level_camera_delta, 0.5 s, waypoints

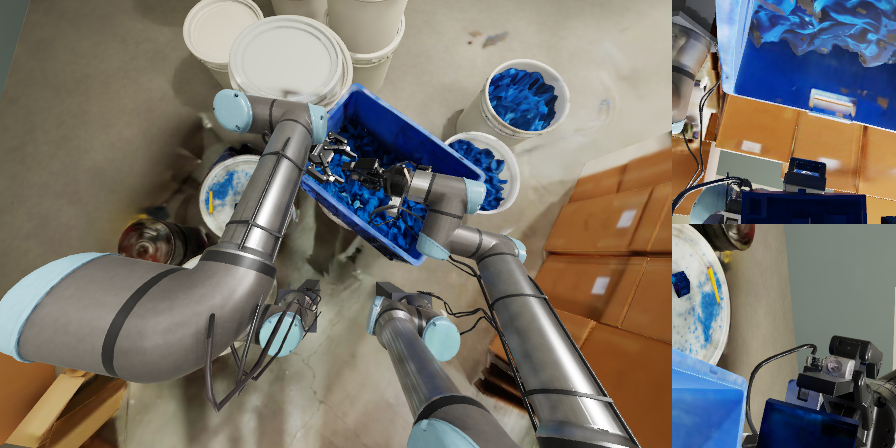R 31 511 222, -88 31 35, -29 -95 12, 49. L 35 511 223, 87 20 -46, 43 17 89, 85. Camera 1308, -1 99 13, 100 1 0

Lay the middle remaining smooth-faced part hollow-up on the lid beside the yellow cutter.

R500500500500500500487 L501501499500500500460
